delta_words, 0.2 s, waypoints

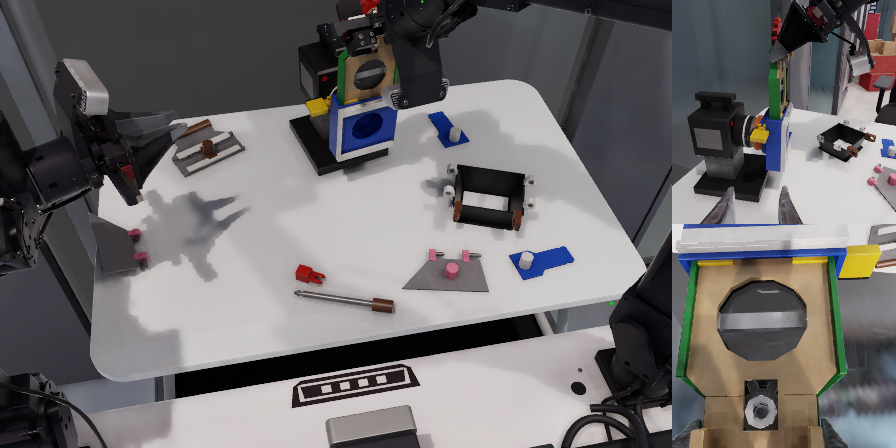R 44 448 692, -33 68 66, -91 -6 -40, 52. L -184 477 551, 82 1 58, 58 0 -82, 24. Camera 698, 0 76 65, 100 0 0

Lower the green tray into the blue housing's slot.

R up 3 tipaway 0 close 12 L right 0 tipaway 0 close 1
